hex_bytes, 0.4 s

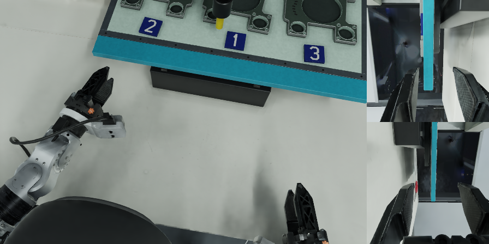R 187 574 118, -6 1 100, -1 -100 1, 47. L -146 576 342, 45 2 89, -1 100 -2, 35. Camera 682, 0 92 40, 100 0 0

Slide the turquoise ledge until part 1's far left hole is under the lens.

7F682277A7FC7FF80076E7A279A9268067FD8069AD
